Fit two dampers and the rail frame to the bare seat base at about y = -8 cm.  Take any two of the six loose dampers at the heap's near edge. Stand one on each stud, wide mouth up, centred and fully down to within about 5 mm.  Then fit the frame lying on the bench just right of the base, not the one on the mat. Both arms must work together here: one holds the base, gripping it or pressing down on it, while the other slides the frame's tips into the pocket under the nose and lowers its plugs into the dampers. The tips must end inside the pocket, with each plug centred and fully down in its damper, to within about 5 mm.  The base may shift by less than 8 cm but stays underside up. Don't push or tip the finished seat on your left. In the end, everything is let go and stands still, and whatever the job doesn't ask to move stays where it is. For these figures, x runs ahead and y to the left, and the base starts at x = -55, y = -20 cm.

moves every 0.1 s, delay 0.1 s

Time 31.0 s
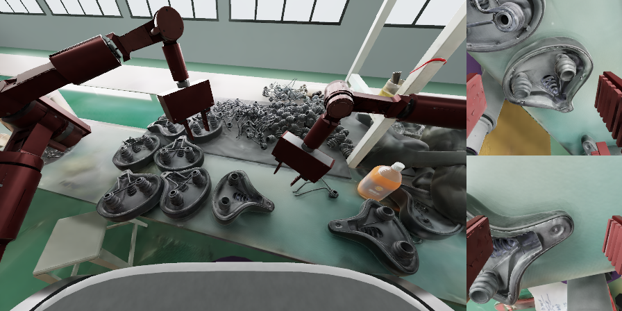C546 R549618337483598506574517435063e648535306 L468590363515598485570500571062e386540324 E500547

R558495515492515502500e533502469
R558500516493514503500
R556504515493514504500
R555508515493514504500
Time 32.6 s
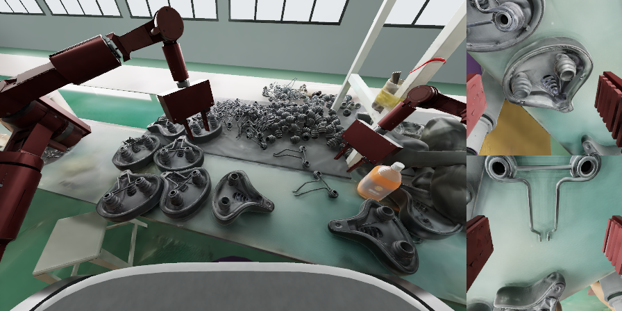C546 R612623356467594491527500404063e673545280 L468590363515598485570500571062e386541324 E500547

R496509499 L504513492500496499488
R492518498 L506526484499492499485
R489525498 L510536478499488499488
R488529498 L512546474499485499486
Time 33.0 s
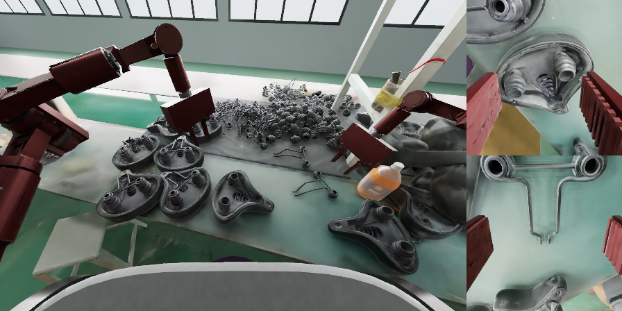C546 R610629355466594491527500404063e673546281 L471597358519597486562499578043e382545324 E500547

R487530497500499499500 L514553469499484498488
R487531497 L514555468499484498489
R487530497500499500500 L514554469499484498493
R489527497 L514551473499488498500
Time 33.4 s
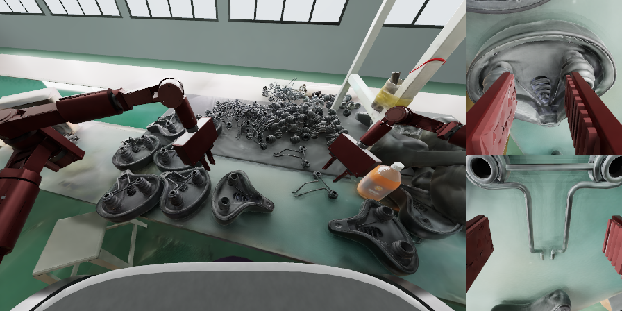C546 R604641355467594491527500404063e672550283 L478619346524597491540499592026e375556323 E500547

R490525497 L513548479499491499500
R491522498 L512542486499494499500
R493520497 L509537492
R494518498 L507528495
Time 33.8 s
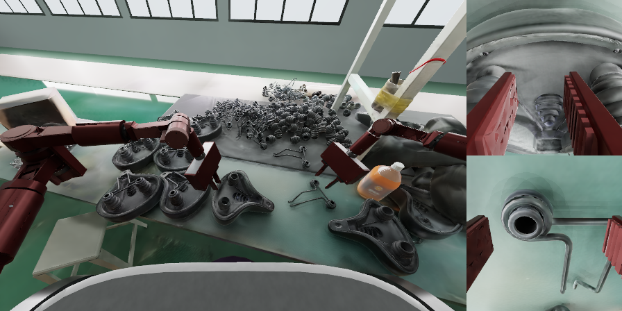C546 R600651354467594491528500404063e671553286 L483638338527596493529499596025e374566322 E500547

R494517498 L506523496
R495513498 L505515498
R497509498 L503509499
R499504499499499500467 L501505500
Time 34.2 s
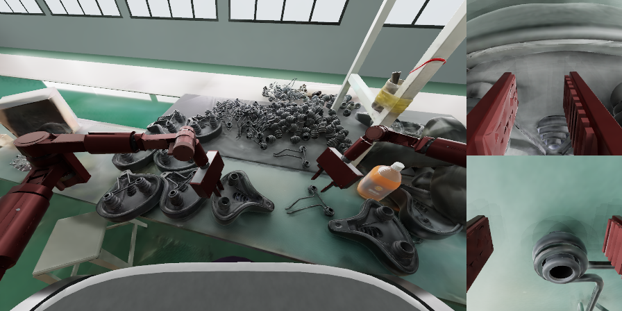C546 R598657353467594491528500404063e670556288 L485647337527596493529499596025e376570322 E500547

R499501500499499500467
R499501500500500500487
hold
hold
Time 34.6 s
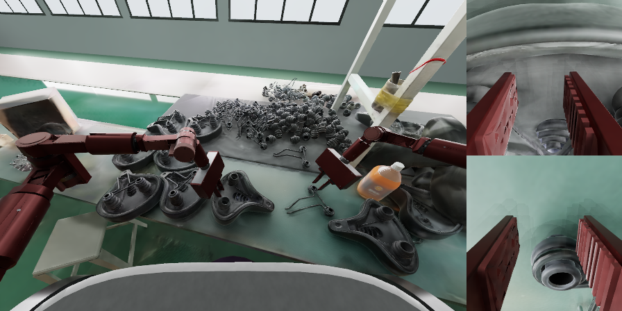C546 R598658353467594490529500404032e669556288 L485648337527596493529499596025e376571322 E500547

hold
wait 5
R502494501500500500513
R505488501500500500513
R506480500500500500514 L501502500
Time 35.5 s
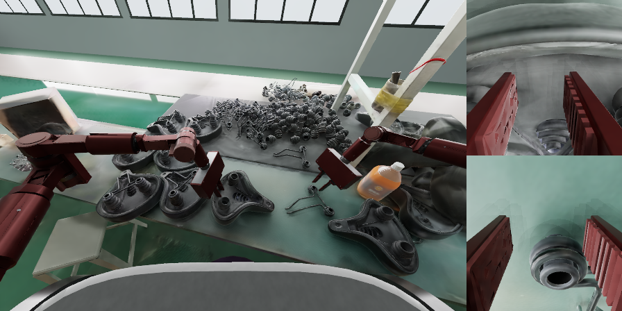C546 R598657352467594489529499404042e669555288 L485648337527596493529499596025e376571322 E500547

R506474499500500500510 L501503500
R496479486501500500510 L501503500
R486488473500500500508 L501502500
R480493466500500500508 L501503500
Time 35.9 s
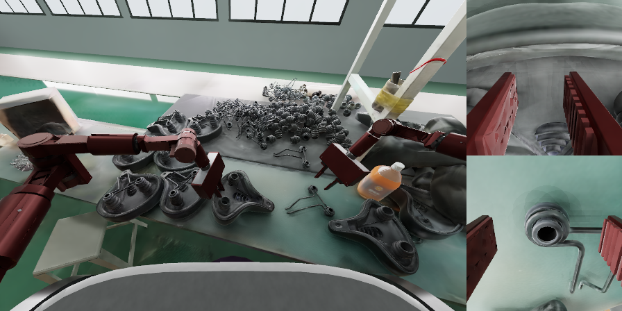C546 R597648348467594490529500404060e672552284 L486649337527596493529499596025e377571322 E500547

R477497462500500500506 L501503500
R479503468 L501503500
R484507478 L501503500
R489513487 L501503500
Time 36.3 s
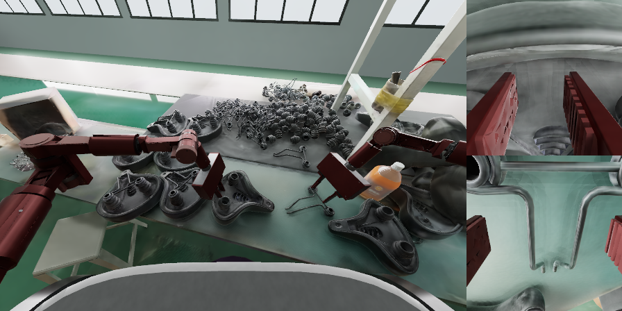C546 R588648334467594489529499404066e674550280 L486650337527596493529499596025e377572322 E500547

R492517495 L501503500
R494519498 L500502500
R494519498 L500501500
R495514498
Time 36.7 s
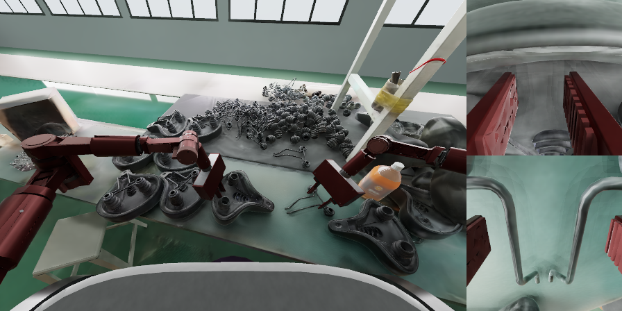C546 R585655332467594490528500404066e674552281 L487651337527596493529499596025e377572322 E500547

R497509498
R499505500500500500464
R500502500500500500464
R500500500501500500484
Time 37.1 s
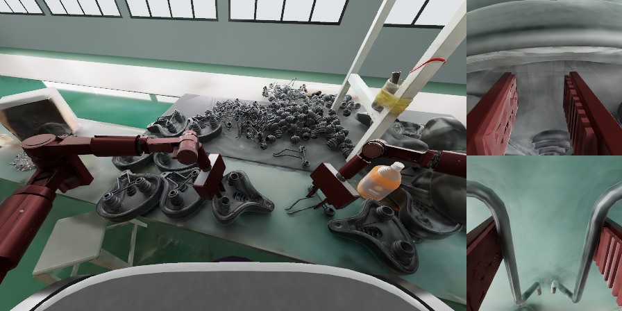C546 R584658331467594490528500404048e673554283 L487651337527596493529499596025e377572322 E500547

R500500500500500500483
R500500500500500500483
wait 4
R500497500
R500493500 L500501500
R499486500
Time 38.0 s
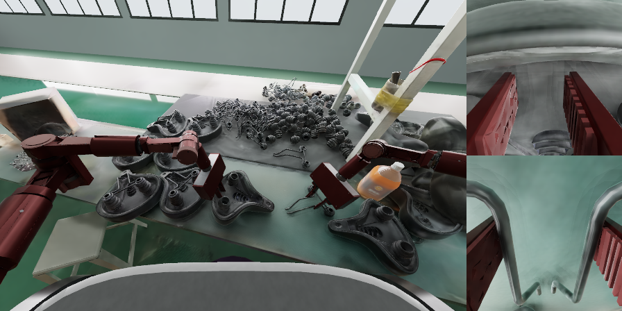C546 R584658331467594490528500404048e673553283 L487651337527596493529499596025e377572322 E500547

R498481500500498500490 L500501500
R491474501501492499490
R484469501502487499490 L500502500
R474466501504478498490
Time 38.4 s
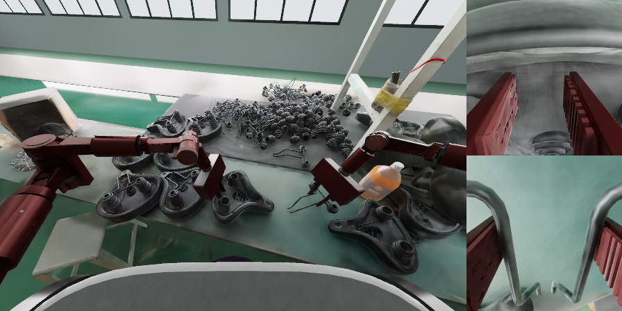C546 R583649331469594488536500407048e671550284 L487651337527596493529499596025e377573322 E500547

R466464502505470497490
R458464502506464496490 L500501500
R452464502507459495490
R450465503507457495490
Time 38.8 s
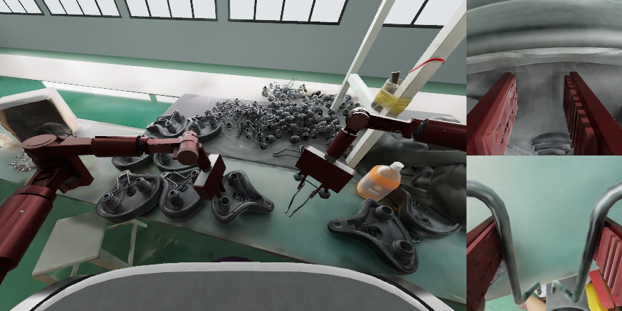C546 R567634331481597483576504435048e659544299 L487651337527596493529499596025e378573322 E500547

R449466503507456496490
R449474501507457497490
R450479501508457499490
R452485502508457501490
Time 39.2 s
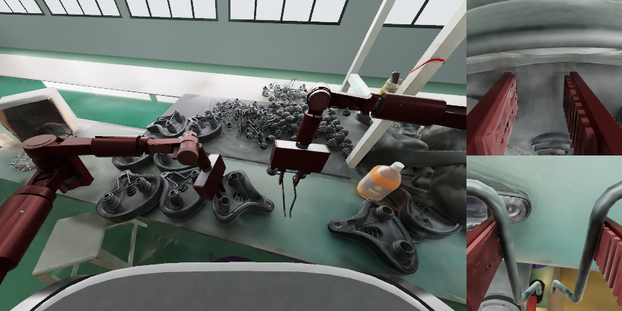C546 R547621332496599487600503496048e636538315 L487651337528596493529499596025e378573322 E500547

R454492502507458502490
R455498501507458504490
R454501500507457505490
R456503500506459505490
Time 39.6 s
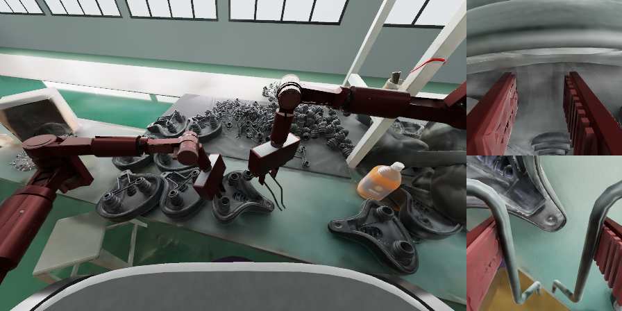C546 R527618333497600497580504560048e619537322 L487651337528596493529499596025e378573322 E500547

R458504500505462505490
R464508501505471504490
R467511502504477503490
R476511502502485502490
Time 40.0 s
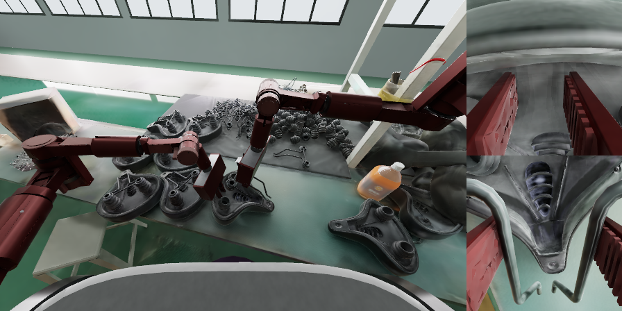C546 R511621334491600502539502592048e608541325 L487651337528596493529499596025e378573322 E500547

R482511502501492501490
R489508501500496500490
R493506500
R497503501
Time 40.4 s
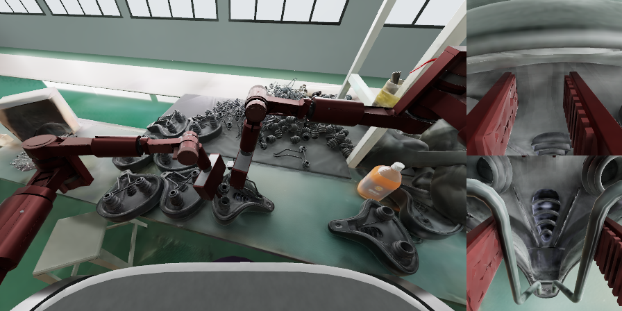C546 R504625335490599502528501596048e603544327 L487651337528596493529499596025e378573322 E500547

hold
hold
hold
hold
L500501500
hold
L500501500
L500502500
L500502500
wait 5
R499503499501500502490
R498506499502500503490
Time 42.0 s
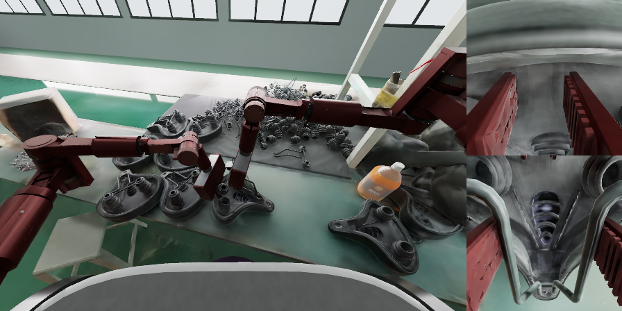C546 R503626335489599502528501596048e602544327 L487652337528596493529499596025e378573322 E500547

R498512498502499502490
R500516500502499501490
R503514498502499499490
R506510496
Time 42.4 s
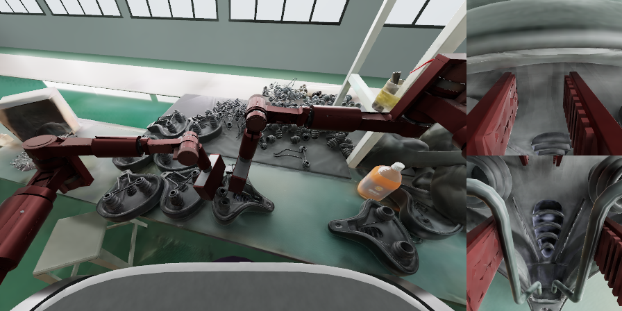C546 R503631334487599505527499596048e603546327 L487652337528596493529499596025e378573322 E500547

R508507495502500498490
R509505495503500497490
R507505497503500497490
R506505497503501496490
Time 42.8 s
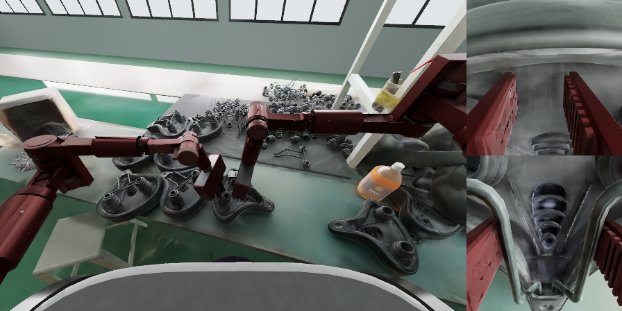C546 R506634332490599508527495596048e603546327 L487652337528596493529499596025e378573322 E500547

R503507498503501494490
R499508499502501492490
R498507500500501493490
R498505500499500495490
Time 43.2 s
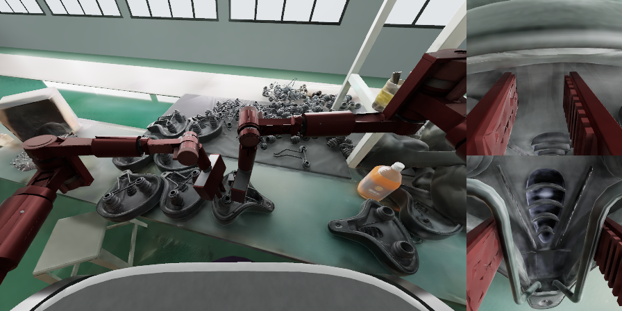C546 R507637332499599512528489595048e597545327 L487652337528596493529499596025e378573322 E500547

R500503500499501497490
R500501502500502499490
R501501503500503500490
R501501503499504500490
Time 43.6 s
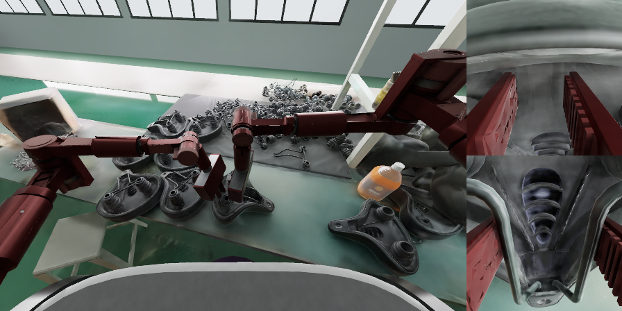C546 R507637333503599511530489595048e594545327 L487652337528596493529499596025e378573322 E500547

R501501502497502500490
R500501501496500500490
R500502501495499500490
R500502501495498500490
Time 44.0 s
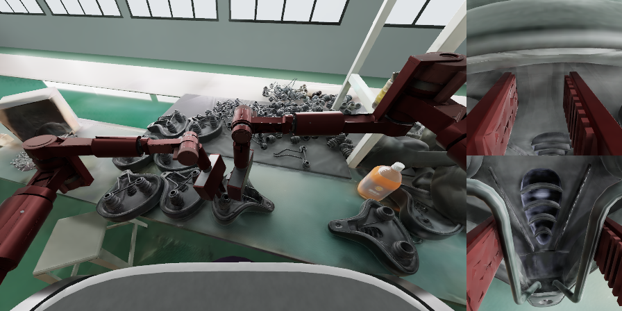C546 R507638333503600507531493595048e594546328 L487652337528596493529499596025e378573322 E500547

R500503500496498499490
R499503499496498499490
R499502499497498499490
R499502499
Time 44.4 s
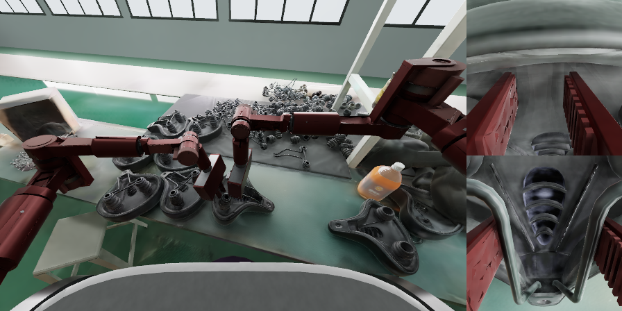C546 R507639334504600500528498596048e593548328 L487652337528596493529499596025e378573322 E500547

hold
hold
hold
hold
R500500500499500500519
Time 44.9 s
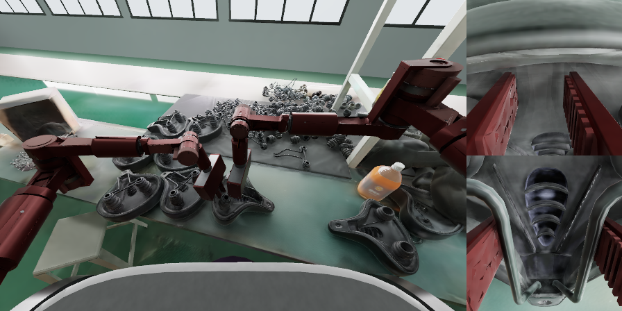C546 R507639334505600500528499596048e592549328 L487652337528596493529499596025e378573322 E500547

R500500500499500500519
R500500499500500500507
hold
hold
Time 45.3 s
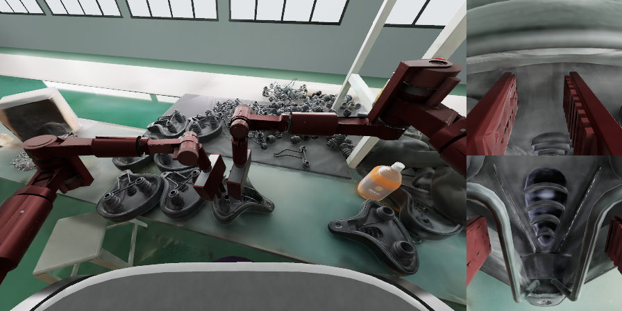C546 R507639334505600499528499596066e592549328 L487652337528596493529499596025e378573322 E500547

hold
R500495500 L498496500
R500490500 L497492500
R499480500 L495482502
R499473500 L492474503
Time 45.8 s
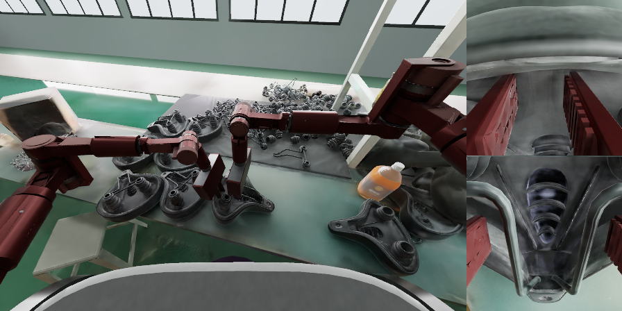C546 R506636333505600499528500596066e592547328 L486650337527596492529500596025e377572322 E500547

R498465501 L491466503
R498460501 L490461503
R498463501 L491464504
R498467500 L491467504
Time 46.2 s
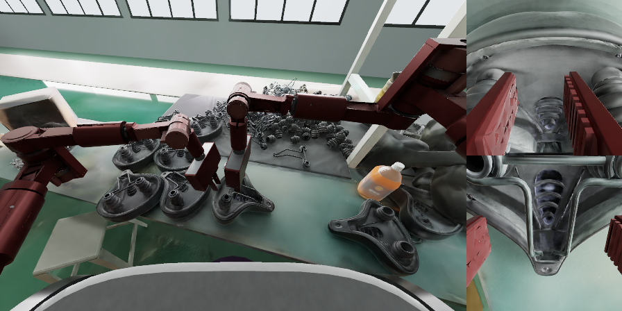C546 R505621333505600499527500596066e592540327 L482636339527596492529500596025e373566322 E500547

R499477500 L494477502
R499484500 L496484502
R500492500 L499493501
R500498500 L500498501
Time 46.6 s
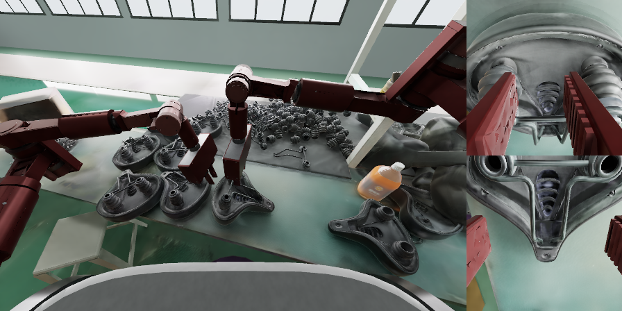C546 R505612333505600499527499596066e591535326 L479627339527596493529499596025e371561321 E500547

hold
hold
hold
hold
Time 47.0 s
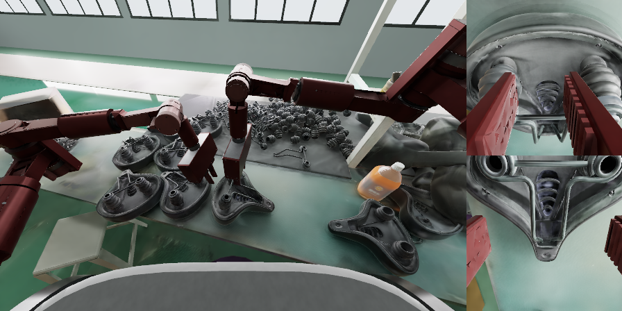C546 R505612333505600499527499596066e591535326 L479627339527596493529499596025e371561321 E500547

hold
hold
hold
hold
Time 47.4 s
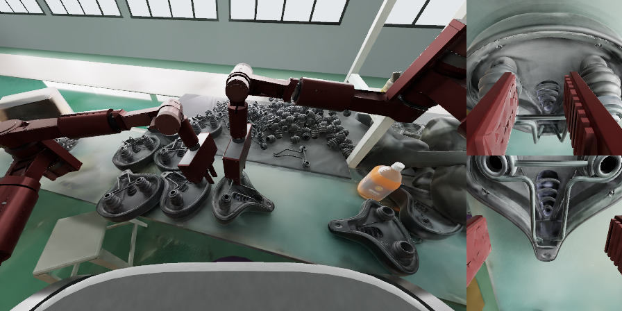C546 R505612333505600499527499596066e591535326 L479627339527596493529499596025e371561321 E500547

hold
hold
hold
hold
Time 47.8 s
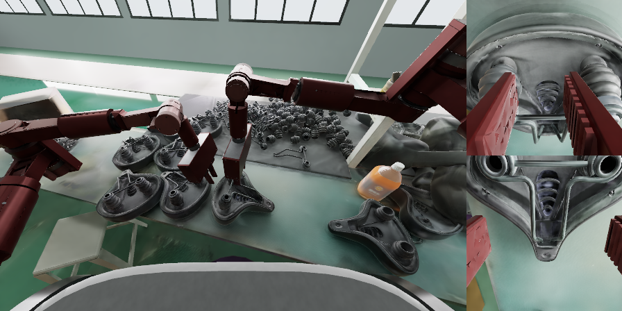C546 R505612333505600499527499596066e591535326 L479627339527596493529499596025e371561321 E500547

done
